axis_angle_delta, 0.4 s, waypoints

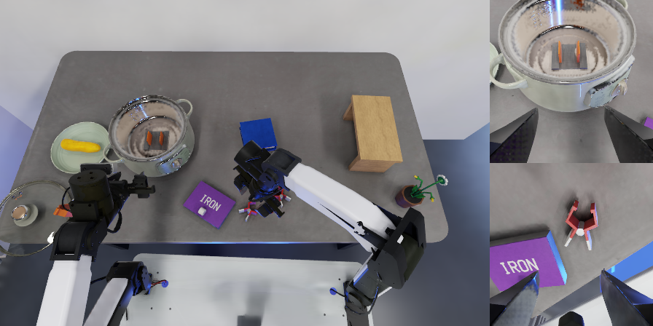R 217 3 119, -4 24 -97, -72 -69 -14, 52. L 248 309 200, 75 3 -66, 4 -100 0, 56. Camera -2 10 855, 41 1 -91, 4 -100 0

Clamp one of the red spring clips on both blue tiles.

right position: -1.0 1.4 -4.0; rotation: -0.52 0.66 -0.54 9.4
left position: 0.0 0.0 0.4; rotation: -0.04 -1.00 0.08 0.7; gripper: 5.7
